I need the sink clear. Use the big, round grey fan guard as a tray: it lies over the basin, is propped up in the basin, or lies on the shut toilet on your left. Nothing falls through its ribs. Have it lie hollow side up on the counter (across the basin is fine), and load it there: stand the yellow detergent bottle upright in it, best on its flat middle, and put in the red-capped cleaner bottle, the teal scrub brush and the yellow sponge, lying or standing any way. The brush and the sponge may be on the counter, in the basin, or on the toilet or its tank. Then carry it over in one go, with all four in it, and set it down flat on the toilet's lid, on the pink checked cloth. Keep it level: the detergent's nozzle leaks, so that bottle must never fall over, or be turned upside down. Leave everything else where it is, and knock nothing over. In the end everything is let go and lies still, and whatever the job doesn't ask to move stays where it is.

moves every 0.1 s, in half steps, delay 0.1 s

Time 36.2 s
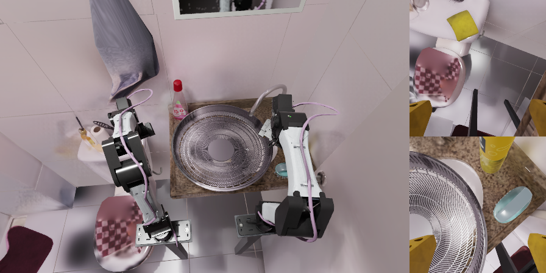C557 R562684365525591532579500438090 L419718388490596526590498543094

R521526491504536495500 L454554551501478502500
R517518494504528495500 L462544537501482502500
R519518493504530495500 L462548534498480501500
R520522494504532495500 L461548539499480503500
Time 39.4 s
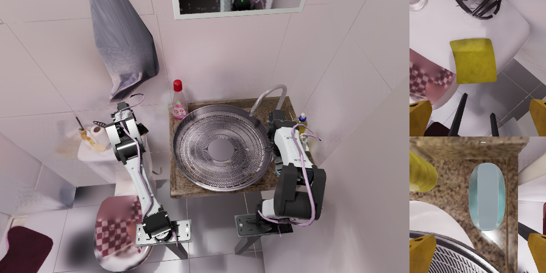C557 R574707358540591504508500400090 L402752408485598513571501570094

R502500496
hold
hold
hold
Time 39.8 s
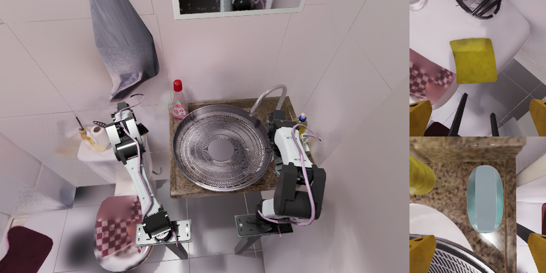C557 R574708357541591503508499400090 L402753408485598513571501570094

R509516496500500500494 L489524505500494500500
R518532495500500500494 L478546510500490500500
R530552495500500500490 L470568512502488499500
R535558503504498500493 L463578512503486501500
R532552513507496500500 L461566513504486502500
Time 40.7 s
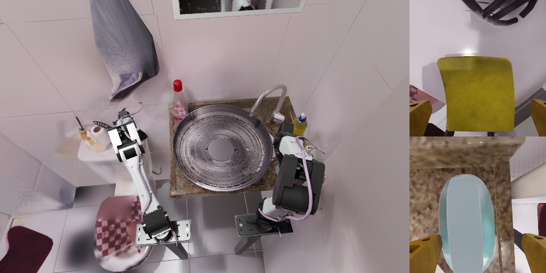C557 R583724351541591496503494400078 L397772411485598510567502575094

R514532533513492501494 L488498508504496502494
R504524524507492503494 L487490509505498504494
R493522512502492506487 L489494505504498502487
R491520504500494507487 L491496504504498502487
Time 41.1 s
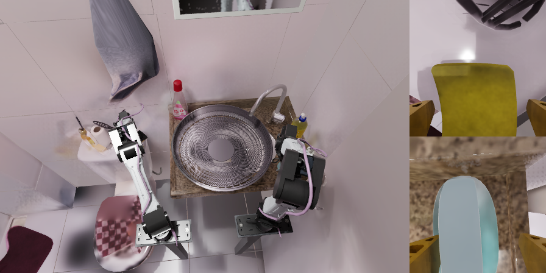C557 R587726355544590501503500400070 L397773411485598511566502575086

R487520499498494508487 L492496503503498501487
R487520494497494509487 L494496502503498501487
R487518491494496509487 L497496499501498502487
R487518487491496508487 L500496500501500502487
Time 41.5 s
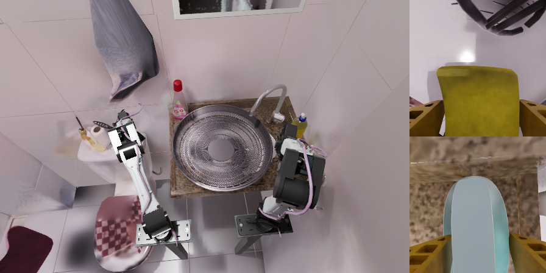C557 R588727357545589505505503400051 L396773412484598512565501576066

R487516487491498508487 L502496499500500500487
R487518487492496510487 L503498498500500500487
R485518488494498509487 L503496498500500500494
R485518488494498509487 L503496498499500498494
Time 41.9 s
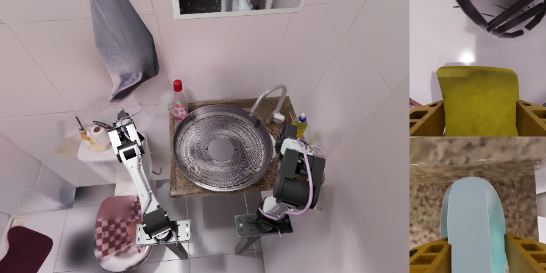C557 R588727357545589504505502400043 L395774412484598512565501576061

R485518488494498509494 L502494499499500498494
R486516490494498509494 L502494499499500498504
R486500490494498509494 L502476499
R486484490494498509504 L501460502
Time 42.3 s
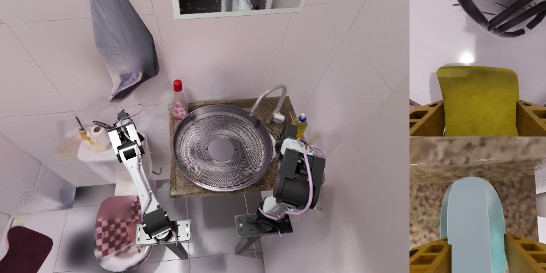C557 R588727357545589504505502400042 L395774412484598512565501576061

R486462490494498509500 L499438503
R486438490494498509500 L499420506
R490430495499498506504 L498418508
R499422506506500501504 L500426507
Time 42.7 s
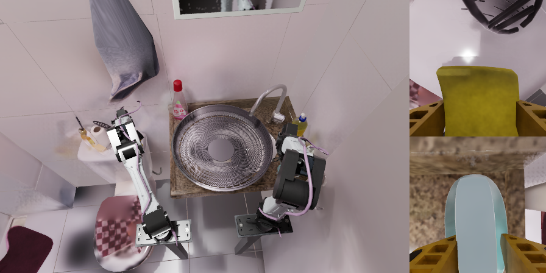C557 R586724354540591499506496400036 L396767411485598511565502576061

R504436514509500496504 L500454504
R500500500500500500504 L500500500
R500500500500500500504 L500500500
R502498503502500499504
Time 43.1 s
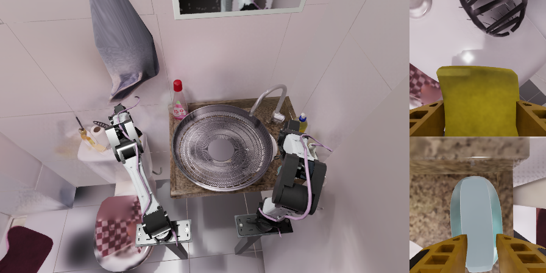C557 R585720353539592498507494400027 L396761411484598511565502576061

R500494504502500499504
R502494503502500499504 L499498506
R501494502502500499504 L497496507
R501494502502500499504 L497498507
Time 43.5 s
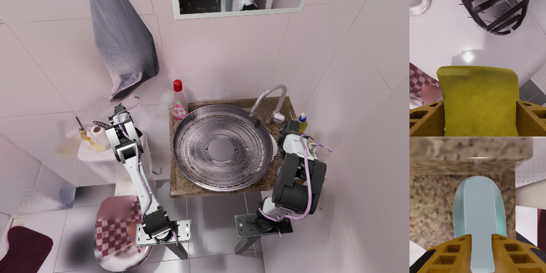C557 R585720354539592498507495400018 L396761411485598511565502576061

R501494502502502499504 L499498506
R500494500500502500504 L499496506
R500494500500502500504 L499498503
R500496500500500500504
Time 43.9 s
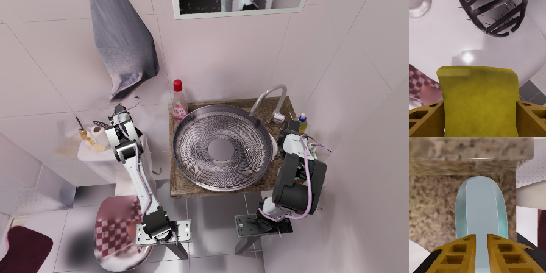C557 R585720354539592499507495400010 L396761411484598512565501576061

R500496500500500500504
R500496500500500500504
R500496500500500500504
R501496502502500499504
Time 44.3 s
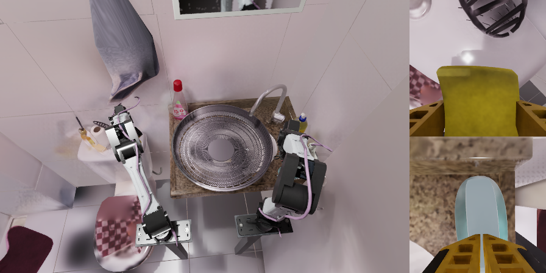C557 R585720353539592498507495400001 L396762411484598512565501576061

R502496503502500499504
R502496506
R502496506
R502496506
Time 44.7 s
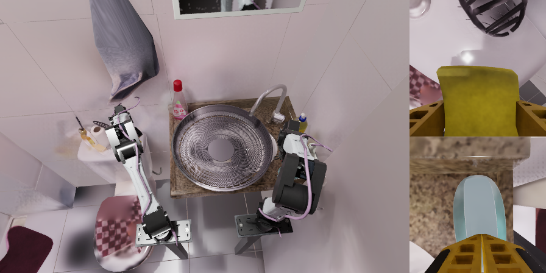C557 R585720353539592497507494400000 L396762411485598512565501576061

R503496508504500500540
R503496508504500500540
R502498511506500498540
R500500512506500498540
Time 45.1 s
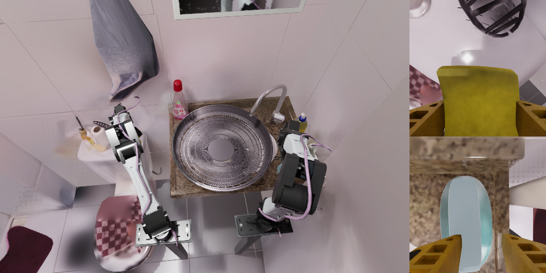C557 R585720352539592495507492401043 L396761411485598512565501576061

R500500512507500500535
R499502510506500501516
R499502506
hold
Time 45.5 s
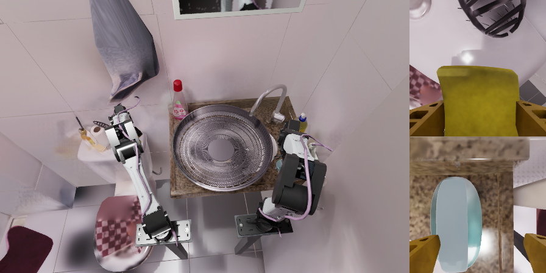C557 R585720353539592498507495400082 L396761411485598512565501576061

hold
hold
R498504494502494496500
R495508492508486495500
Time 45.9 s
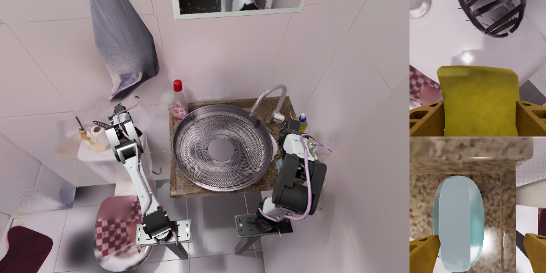C557 R585720354539592499507496400082 L396761411485598512565501576061

R505530492510484493500
R517544501510486493500
R528554513507490496500
R534556516505492497500
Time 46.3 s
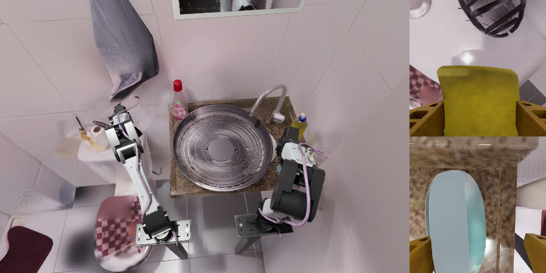C557 R585725351540591504512499401082 L396761411485598512565501576061

R525538517505494497492
R509534499498494501492
R499532484491496504484
R499532477486498504484
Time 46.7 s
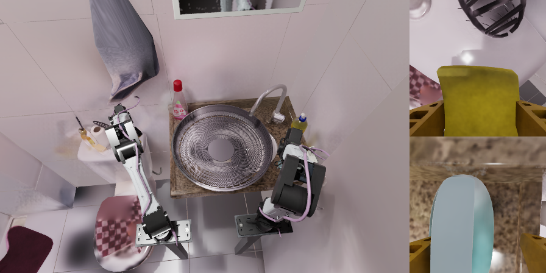C557 R589727357543590513515507401072 L396761411485598512565501576061

R498532471483500504484
R498530463481502503484
R499530458479502501484
R500530455477504501484
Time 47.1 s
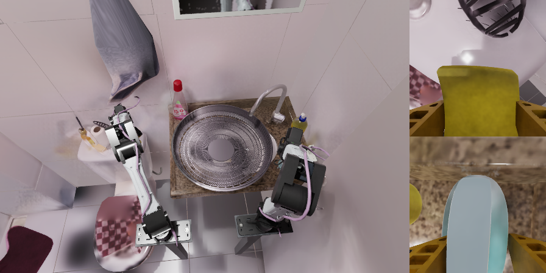C557 R589727360541589518517512402049 L396761411485598512565501576061

R500530452477504501484
R500530452477504501484
R500530452477504501492
R499530451475504502492
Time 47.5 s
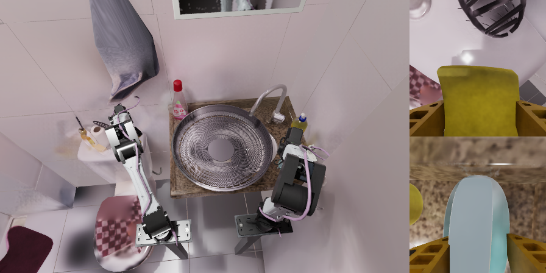C557 R589727360541589518517512402045 L396761411485598512565501576061

R489514450475504502492
R479498449477504501490
R466474448477504501490
R457452452478502500490
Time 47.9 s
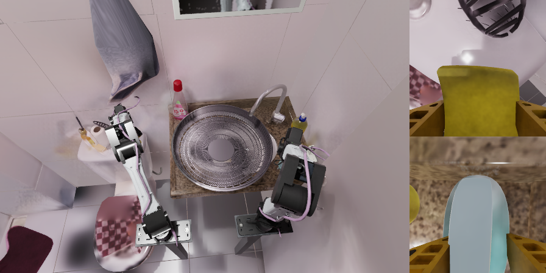C557 R588727358541590515516509402045 L396761411485598512565501576061

R461440466486502500490
R475432483492504495490
R491450489496506493490
R498470489496506493490
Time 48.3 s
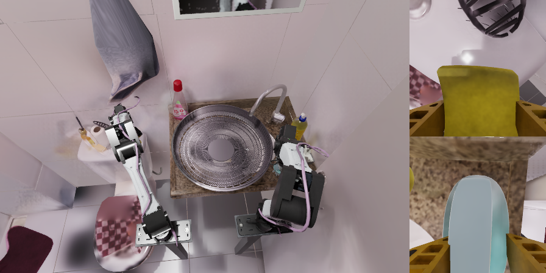C557 R581720354538592509517503402044 L396761411485598512565501576061

R505482490496506493490
R509484496500504493490
R508482502502502492490
R510482505502502492490
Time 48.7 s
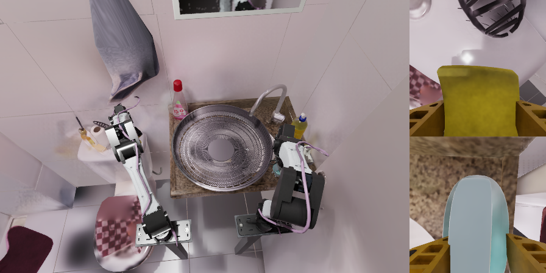C557 R580720352538592506515500401044 L396761411485598512565501576061

R509482506502502492490
R508486505503500493490
R504492502
hold
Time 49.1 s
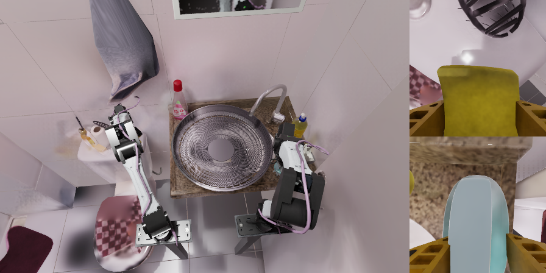C557 R581718352541591507515501401044 L396761411485598512565501576061

hold
hold
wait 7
R497478502 L500500500498500501490
R492452505
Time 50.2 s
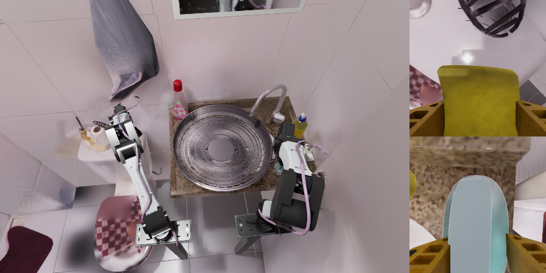C557 R581717352542591507515501401044 L396761411485598512565501576061

R479430516500496500490
R469418525503496501490
R462422522500496500490
R452442521497496499490
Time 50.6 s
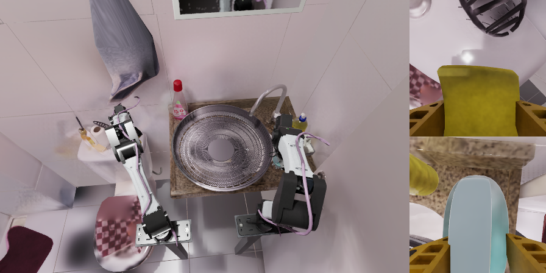C557 R577707357541590511520503402044 L396761411485598512565501576060

R442462525497496499490
R436476530494496499490 L498500504
R458486520
R460492526499500498490
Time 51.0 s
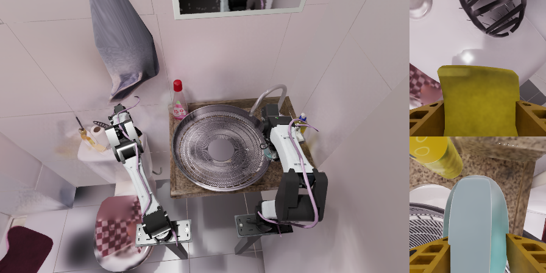C557 R566700364540591514527503404044 L395761411484598512565501576060

R455496529501498497490 L502504499
R439500542501494497490 L501506497
R455498537 L501506497
R457504537503498498490 L501506497
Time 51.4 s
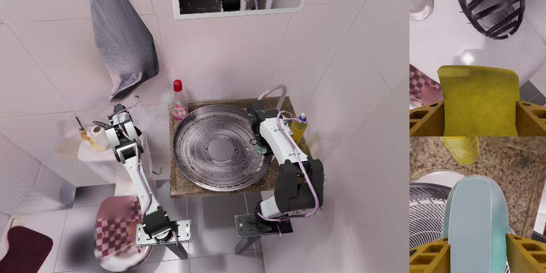C557 R557700369540590516533502406044 L395760412484598512565501576060

R454508539503496498490 L502506499
R439512549503492498490 L502506499
R455508541504496500490 L501506497
R456510543506496498490 L501506497
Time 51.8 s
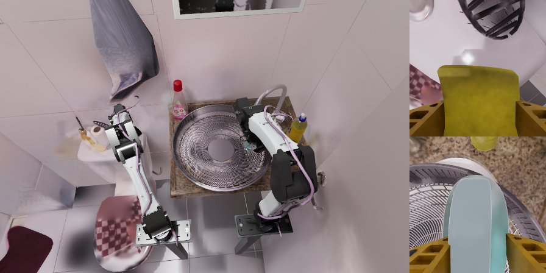C557 R549702374539590518538502407044 L395760412484598512565502576060

R452512548506496498490 L501504497
R439518556506492498490 L502504499
R453516545504494500490 L502504499
R456516545506494501490 L502504499
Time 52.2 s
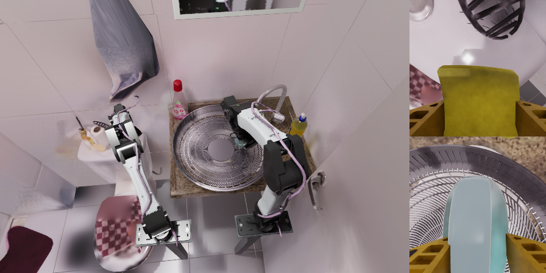C557 R539705382538590522544503410044 L395760412484598512565502576060

R453514549507492500490 L501504497
R441520560504490500490 L501504497
R452518548504492500490 L502504499
R456518550504492500490 L502504499
